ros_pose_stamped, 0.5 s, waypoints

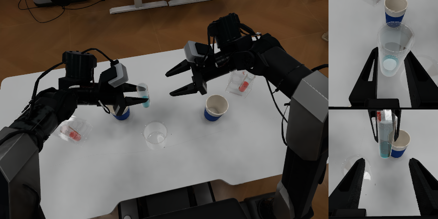R 372 -65 249, 3 90 -43, 100 -3 0, 54. L 376 21 209, 3 -90 -42, -100 -4 0, 28. Camera 91 16 702, 42 -9 -90, -20 -98 0
right_pose: {position: {x: 0.3723, y: -0.0650, z: 0.2490}, orientation: {x: -0.606, y: -0.589, z: -0.385, w: 0.371}}
right_gripper: {position: 0.0541}
left_pose: {position: {x: 0.3756, y: 0.0208, z: 0.2089}, orientation: {x: 0.608, y: -0.585, z: 0.386, w: 0.372}}
left_gripper: {position: 0.0285}

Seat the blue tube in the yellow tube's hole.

right_pose: {position: {x: 0.3745, y: -0.0566, z: 0.2487}, orientation: {x: -0.602, y: -0.590, z: -0.386, w: 0.375}}
right_gripper: {position: 0.0529}
left_pose: {position: {x: 0.3757, y: 0.0033, z: 0.2077}, orientation: {x: 0.602, y: -0.590, z: 0.383, w: 0.377}}
left_gripper: {position: 0.0000}
